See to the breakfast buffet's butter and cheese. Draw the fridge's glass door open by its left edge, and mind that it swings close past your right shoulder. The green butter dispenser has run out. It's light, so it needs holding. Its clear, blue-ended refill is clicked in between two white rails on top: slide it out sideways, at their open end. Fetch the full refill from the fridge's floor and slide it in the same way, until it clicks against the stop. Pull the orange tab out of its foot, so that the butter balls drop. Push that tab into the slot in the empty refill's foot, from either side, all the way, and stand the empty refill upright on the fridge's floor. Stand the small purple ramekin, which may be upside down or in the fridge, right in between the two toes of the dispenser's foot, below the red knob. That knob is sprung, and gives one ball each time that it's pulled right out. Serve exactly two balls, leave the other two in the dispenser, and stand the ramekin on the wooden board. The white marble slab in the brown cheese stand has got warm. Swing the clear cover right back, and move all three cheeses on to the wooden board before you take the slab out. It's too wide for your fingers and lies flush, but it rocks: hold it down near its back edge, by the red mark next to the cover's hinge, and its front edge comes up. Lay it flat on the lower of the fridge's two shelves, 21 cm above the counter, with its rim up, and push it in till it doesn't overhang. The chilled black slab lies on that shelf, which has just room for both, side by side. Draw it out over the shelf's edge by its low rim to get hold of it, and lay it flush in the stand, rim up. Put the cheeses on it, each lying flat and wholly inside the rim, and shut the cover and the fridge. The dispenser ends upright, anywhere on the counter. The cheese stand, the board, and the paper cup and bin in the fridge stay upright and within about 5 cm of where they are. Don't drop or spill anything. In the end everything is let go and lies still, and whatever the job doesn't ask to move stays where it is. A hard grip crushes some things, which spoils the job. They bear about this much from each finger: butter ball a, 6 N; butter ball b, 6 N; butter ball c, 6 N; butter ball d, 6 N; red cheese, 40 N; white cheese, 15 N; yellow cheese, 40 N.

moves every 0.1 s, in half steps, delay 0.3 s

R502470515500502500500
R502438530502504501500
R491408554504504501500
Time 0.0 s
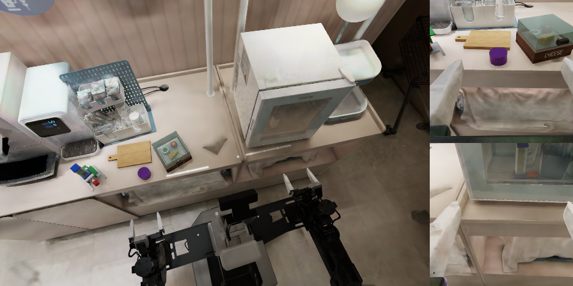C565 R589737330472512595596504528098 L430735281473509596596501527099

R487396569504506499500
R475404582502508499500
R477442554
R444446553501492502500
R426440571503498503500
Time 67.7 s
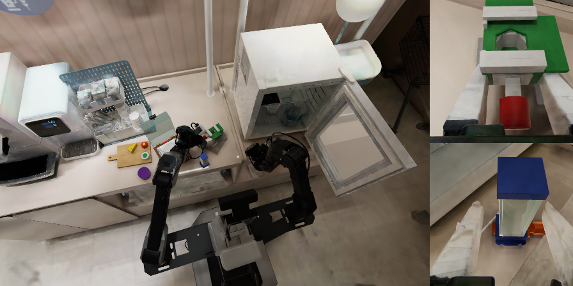C565 R582771379555541573580500439055 L495771394573542554559501419048

R481480480499464498500 L497508497
R508496486499456502500 L497508497
R523506492498450501500 L497508497
R528508497485448494500 L497508497
R532508496473444484500 L497508497
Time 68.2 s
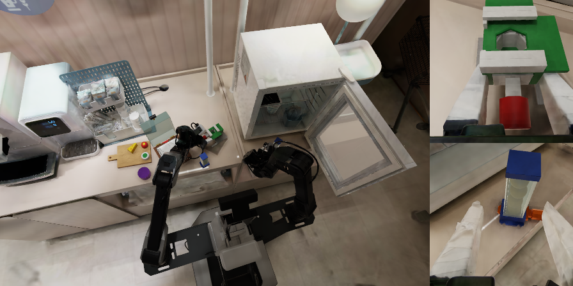C565 R575766373546541579586498450055 L495771394573542554559501419048

R537504496470450489500 L497508497
R534502497471460500500 L497508497
R531500502476460512500 L497510497
R531504502480460519500 L497508497
R534504505492460523500 L497508497
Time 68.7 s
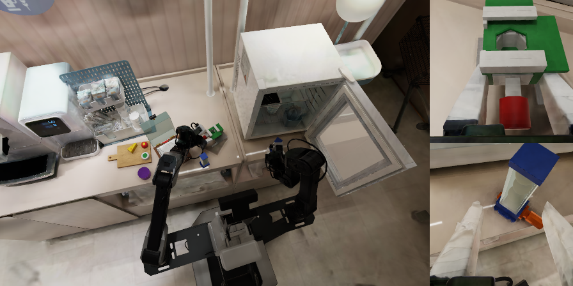C565 R578768372508557582599489498055 L495771394573542554559501419048

R534506505499460525500 L497508497
R536510506509462521500 L497508497
R536514504516462517500 L497510497
R532516503523462506500 L497508497
R532516503527466499500 L497508497
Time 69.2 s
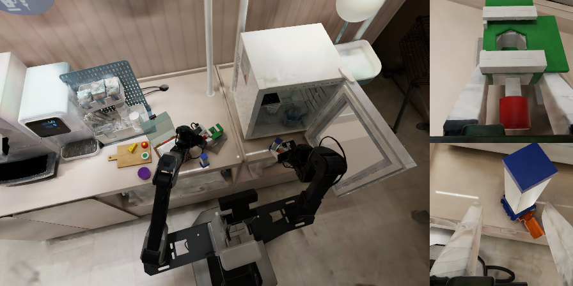C565 R581768372463560571590506543055 L495771394573542554559501419048

R526514505515466500500 L497508497
R524514505500466500500 L497508497
R519504507498474501500 L497508497
R516498509498482501500 L497508497
R512498510498494501500 L497508497
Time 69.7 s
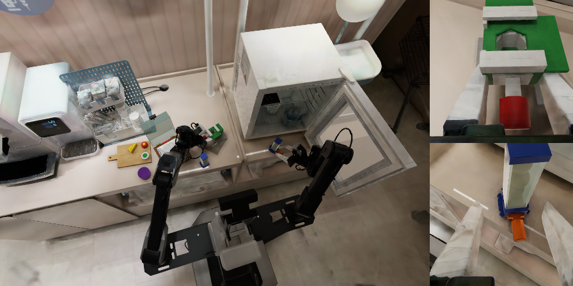C565 R586771371436547561569499573055 L495771394573542554559501419048

R510498509 L497508497
L497510497
L497508497
L497508497
L497508497
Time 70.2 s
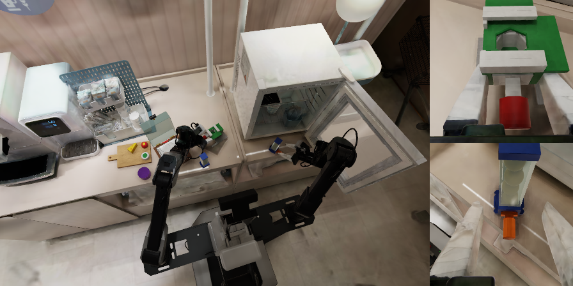C565 R588771373430547554560498580055 L495771394573542554559501419048

L497508497
L496508499
R493508509 L497508497
R486514515498502501500 L497508497
R472526525 L497508497
R461534529499500502500 L497510497
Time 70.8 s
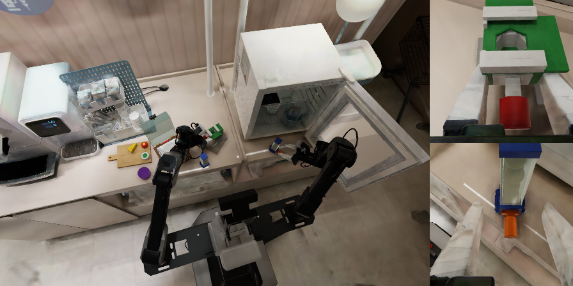C565 R588771373430547554561500579055 L495771394573542554559501419048

R459532528 L497508497
R461528520 L497508497
R476514512 L497508497
R487506503 L497508497
L497508497
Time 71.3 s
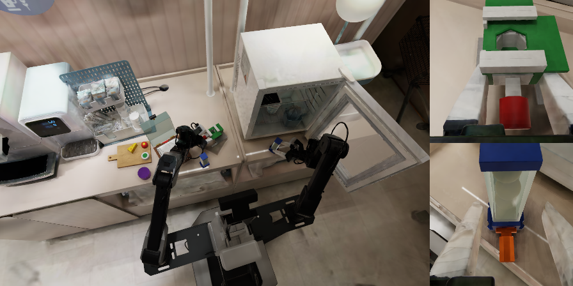C565 R583777379431546555563501578055 L495771394573542554559501419048

L497510497
L497508497
R498500499500500500460 L497508497
R498500499500500500460 L497508497
R498502499500500500468 L497508497
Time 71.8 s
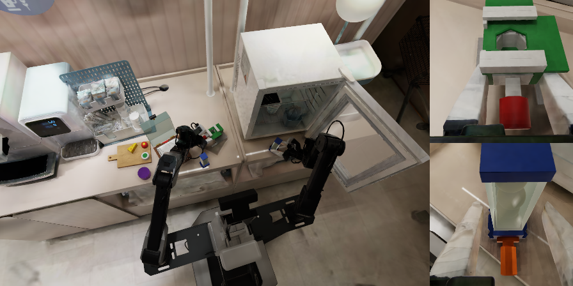C565 R580778381430546555562501578055 L495771394573542554559501419048

R500502500500500500481 L497508497
R500502500500500500481 L497508497
R500500500500500500481 L497508497
L497510497
L497508497
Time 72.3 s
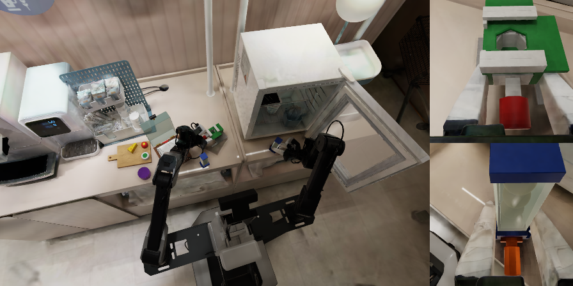C565 R580778381430546555562501578030 L495771394573542554559501419048

L497508497
L497508497
L497508497
L497508497
L497508497
L497508497
R500488500 L497508497
R500474500 L497510497
R463458498501504498490 L497508497
R426448498504508499490 L497508497
R386442491509506498490 L497508497
R375448486506506500490 L497508497
R368446490508504500490 L497510497
R369446495508506500490 L497508497
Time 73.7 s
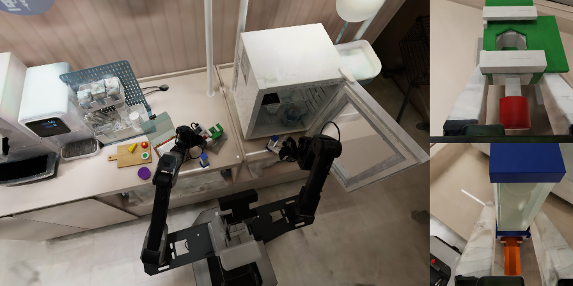C565 R575774381434548557567503575030 L495771394573542554559501419048

R366444502508506502490 L497508497
R365442508508504502490 L497508497
R365442514508504502490 L497508497
R364440518509506505490 L497510497
R366442521509506507490 L497510497
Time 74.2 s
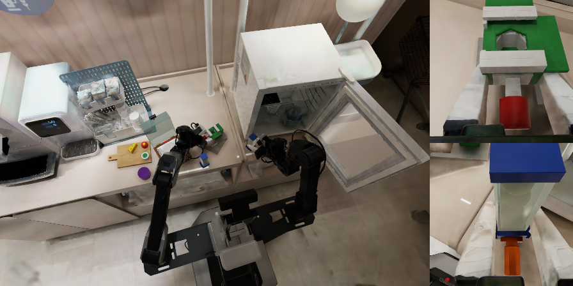C565 R543765379443551564575501566030 L495771394573542554559501419048

R367446521505506504490 L497508497
R390464515503504503490 L497508497
R409476508505500505490 L497510497
R443488505 L497508497
R462490504 L497508497
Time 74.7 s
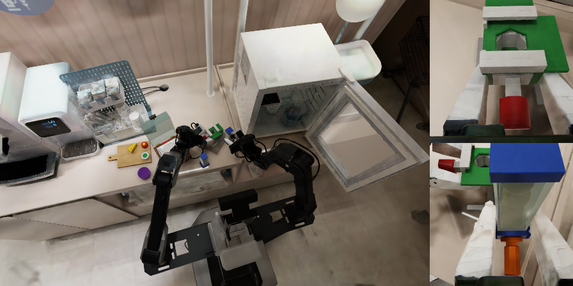C565 R514757383449550570580499560030 L495771394573542554559501419048

R481488503 L497510497
R491484504 L497508497
R495484503 L497508497
R495484503 L499508498
R495484503 L497508497
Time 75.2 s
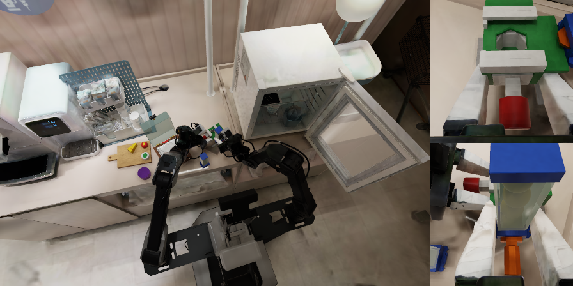C565 R504757384449549570580499560030 L495771394573542554559501419048

R495484503 L497510497
R497484503 L497508497
R497486503 L499508498
R497488503 L499508498
R499494502 L499508498
L499508498
L499508498
L499508498
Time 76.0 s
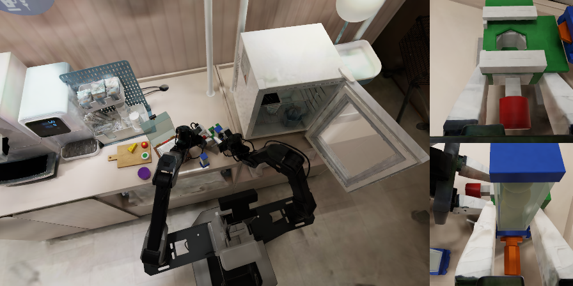C565 R503755384448548571580499560030 L495771394573542554559501419048

L499508498
L499508496
L499508498
R500502506498510499490 L499508498
R499502512496518499490 L499508498
R493506510497516497490 L499508498
R489512509497510497490 L499508498
R491516510497508497490 L499508496
R493514510499508498490 L499508498
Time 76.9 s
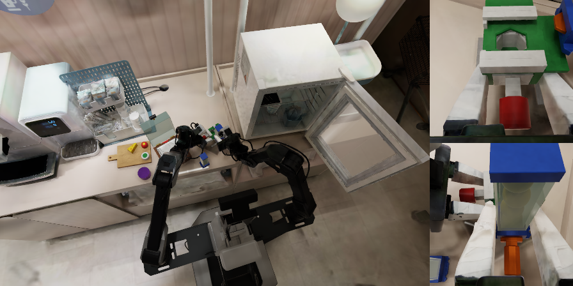C565 R504754386454548574585500553030 L495771394573542554559501419048

R491510510 L499508498
R489508509 L499508498
R489508503 L499508498
R488506499 L501508496
R490506497500490500490 L501508496
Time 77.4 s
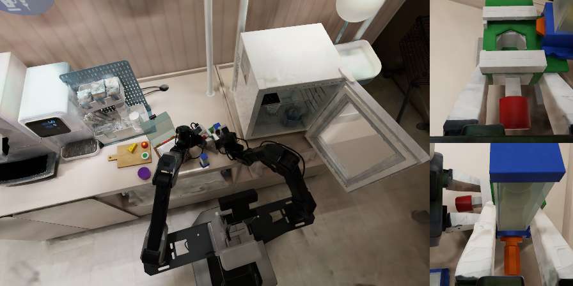C565 R502755388458549577588500548030 L495771394573542554559501419048

R494504500500482500490 L501508496
R495504505501480502490 L501508496
R496504507503482503490 L501508496
R495504511503490503490 L501508496
R492504512503496503490 L501508496
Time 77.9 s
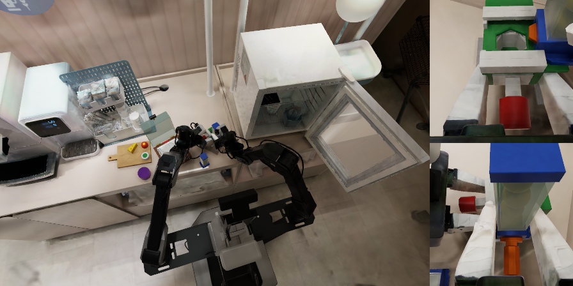C565 R500756389453549574584500554030 L494771394573542554559501419048

R492504514 L501508496
R491502510503498503490 L501508496
R490502512 L503508497
R489502516 L506508493
R487502517 L506508493
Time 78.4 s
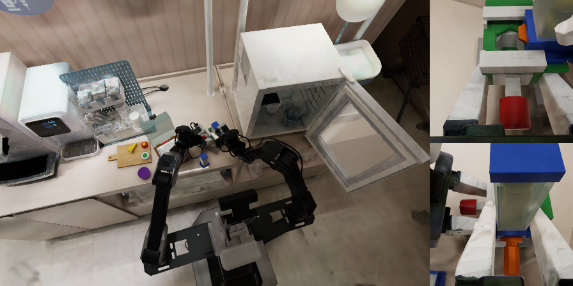C565 R499756391448546572581501559030 L494771394573542554559501419048

R490504514 L506508493
R490504514 L506508493
R490504514 L506508493
R490504514 L506508493
R490504512 L506508493
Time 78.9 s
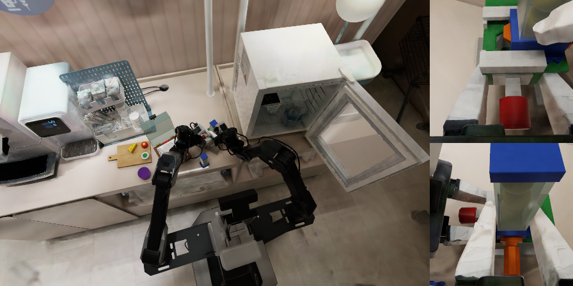C565 R497756393447544572581501559030 L494771394573542554560501420048

R490504514 L506508493
R490504514 L506508493
R490504514 L506508493
R490504512 L506508493
R488504513 L506508493
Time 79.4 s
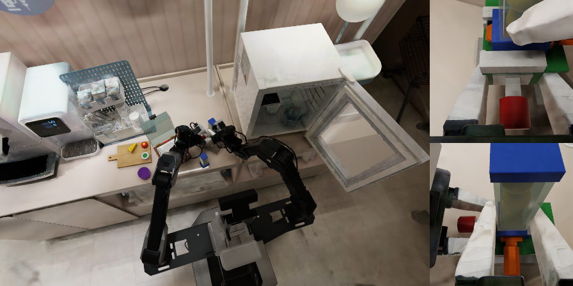C565 R495756396447544572581501559030 L494771394573542554560501420048

R487500517 L508508494
R489500516 L511508491
R495500511 L515508490
R499500510 L518508486
R500500508 L518508486
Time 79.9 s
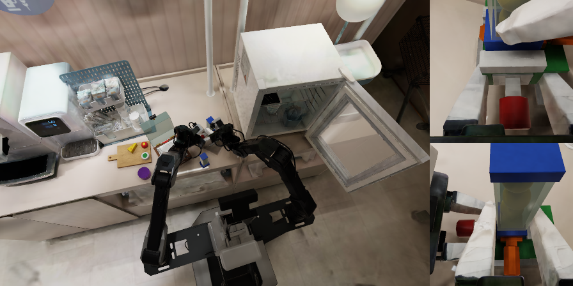C565 R492756398446545571580501560030 L492771395571542556561501421048

R500500508 L518508486
R500500508 L518508486
R500500508 L520508487
R500500508 L520508487
R500500508 L520508487
R500500506 L515506490
R501500504 L513506491
R501502502 L508504494
R500502500 L503502497
R500504500502502501523 L505502495498504499519
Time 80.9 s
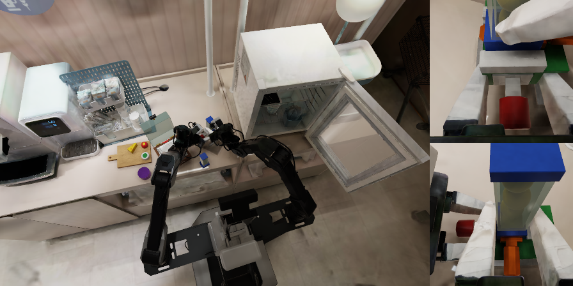C565 R492756398446545571580501560030 L491771396571542556561501421048

R500506500500500500523 L505502495498502499519
R501508496499500498517 L510496494499504498515
R504514495 L512472501505504495500
R504514495 L513464504507504496500
R503512497 L513464504505504495500
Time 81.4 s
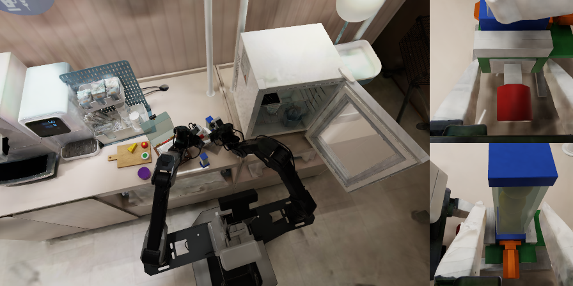C565 R492755399446542573581501559050 L490776395570547554561499421065

R503510497 L512470503505504495500
R501506498 L508482502
L504492499
L504496499
L504496499
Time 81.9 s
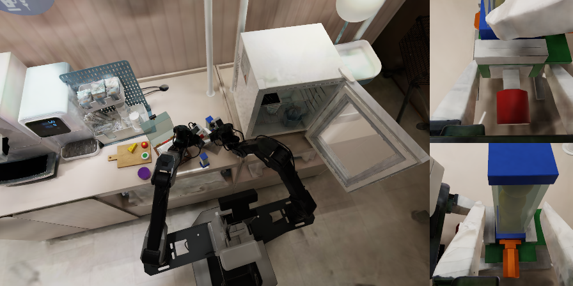C565 R492755399446543573581501559051 L491773395572545554560500420066

hold
hold
hold
hold
hold
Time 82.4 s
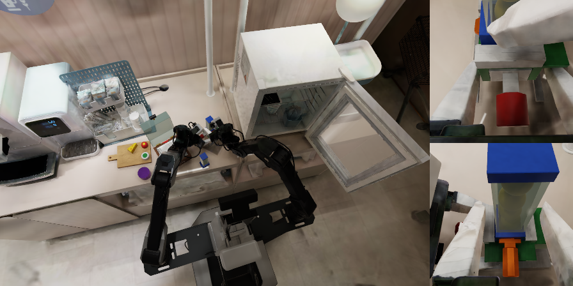C565 R492755399446543573581501559051 L491773395572544554560500420066

R509494490 L491496493
R516488481 L484490489
R530480461 L463478475
R538470444 L445470468
R552492425503494503488 L459440482504494495494
R562520418504492501488 L487414503510492488494
R556536433501494498490 L507418510511494489492
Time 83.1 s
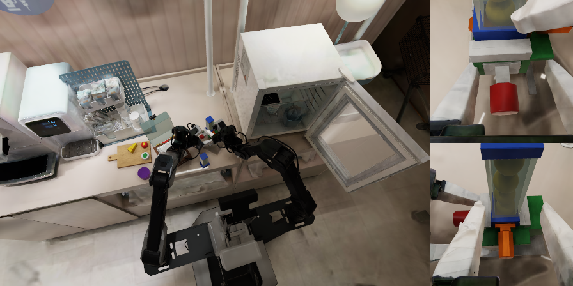C565 R497754395448545573581500559051 L489770391573544553559500419066

R539532451499494498500 L514436510510496493495
R515508475 L509472505
R503496490 L504494501
R497492497
R495492496
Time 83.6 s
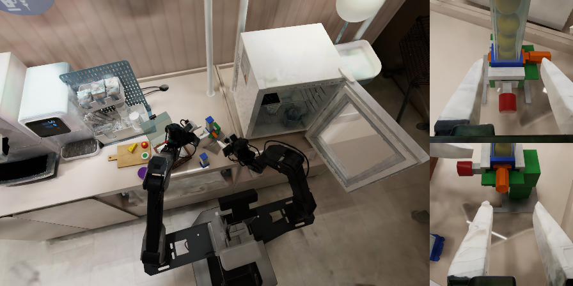C565 R508759381445544571579499561037 L487754391573535558562500422057

R495494496
R494494498
R498496499
hold
hold
hold
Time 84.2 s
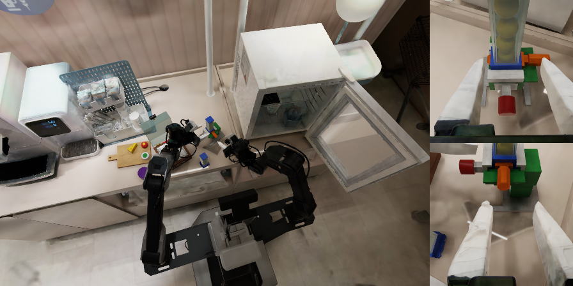C565 R508758380444543571578500562037 L487753391573535559562501422057

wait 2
R495502505 L503502505
R489504511 L508504508
R479514523 L520512518
R470524533 L531522523
R468534539 L538526529
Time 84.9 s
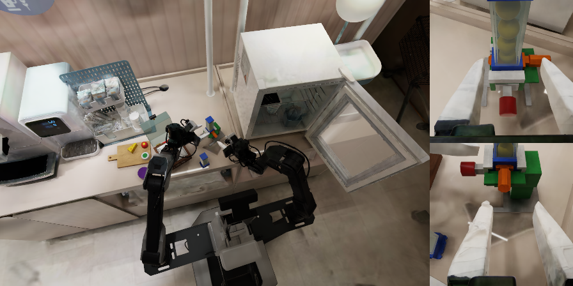C565 R508758380444543571578500562037 L487753392573534559563501422057

R467532543 L539524530
R479524531 L528516520498500499495
R488516520 L514510508498500499495
R499510510499502498463 L503504503500500500460
R502508507499502498463 L500502500500500500460
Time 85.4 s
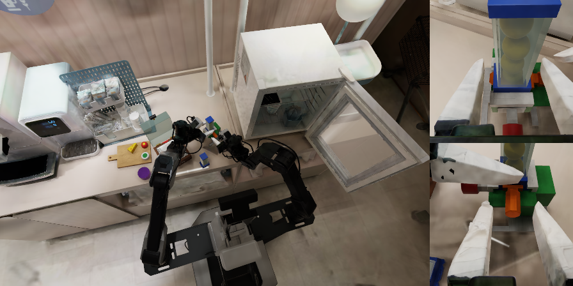C565 R500760387443541571578500563037 L494756398573534559563501422056

R505510504499502498478 L500504500500500500473
R503510503498500499485 L500504500500500500483
R504510501498500499485 L500504500500500500483
R504510501499500498485 L500502500500500500483
R502508501
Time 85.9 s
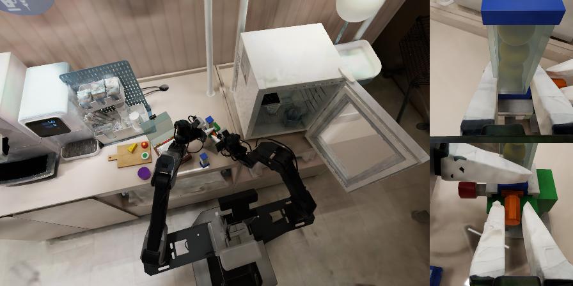C565 R499761389443541571578500563015 L495757399573534559563500422031

R501506502
R502508501
R502508501
R502508501
R502506501
R502506501
R502504499
R502504499
hold
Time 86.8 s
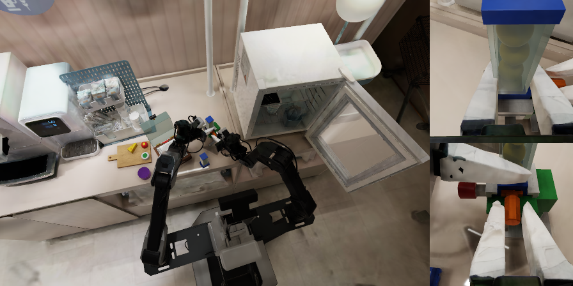C565 R498761389443541571578500563015 L495757399573534560563501422030

R503504497
R506504493
R515504483
R522504473
R527504464
R527504462 L497502503
R527502462 L497502503
R527502464 L498502501
R530498461 L498502501
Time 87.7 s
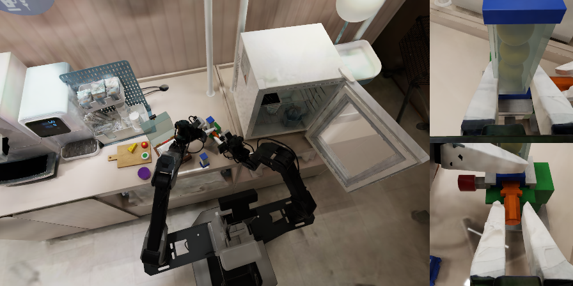C565 R502761386443540571578500563015 L496757399574534559562500422030

R533496457
R526492459
R515482469
R505482481
R498478491503500505490
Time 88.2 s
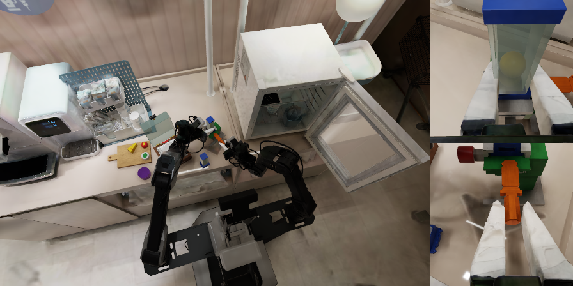C565 R509763378444543571578499562015 L496757399573534559562500422030

R494476498504500507490
R492474500504500507490
R492474500504500507490
R492474500504500507490
R494478500503500505490
